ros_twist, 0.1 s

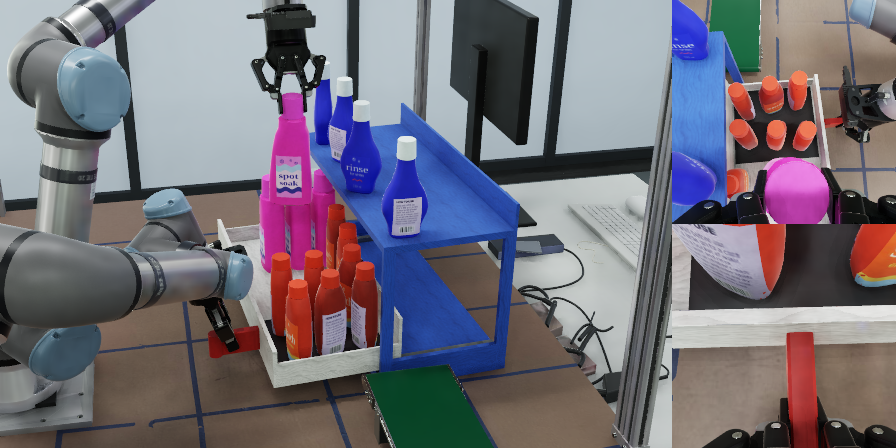R 387 357 66, 31 2 -95, 6 -100 0, 18. L 536 493 470, 0 -41 -91, -100 0 0, 42. Camera 269 -1102 1005, 19 88 -43, 98 -21 0

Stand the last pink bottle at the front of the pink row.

right_twist: {linear: {x: 0.000, y: 0.000, z: 0.000}, angular: {x: 0.00, y: 0.00, z: 0.00}}
right_gripper: {position: 0.000}
left_twist: {linear: {x: -0.118, y: 0.187, z: -0.153}, angular: {x: 0.02, y: -0.01, z: -1.38}}
left_gripper: {position: 0.001}
